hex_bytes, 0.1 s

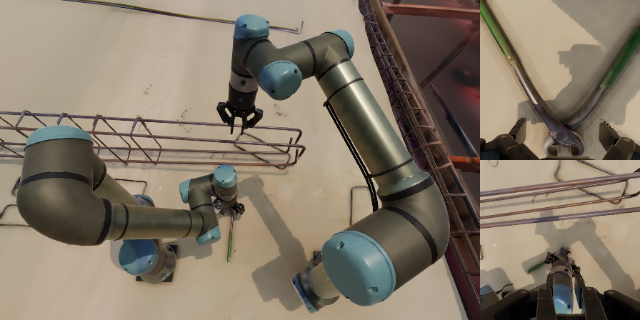R -5 597 457, -10 99 -12, 98 8 -16, 28. L -42 1007 345, 0 100 0, -82 1 58, 88. Camera 1030, 0 86 50, 100 -1 0

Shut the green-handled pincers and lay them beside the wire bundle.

800800800800800800ADA806802819800800800015
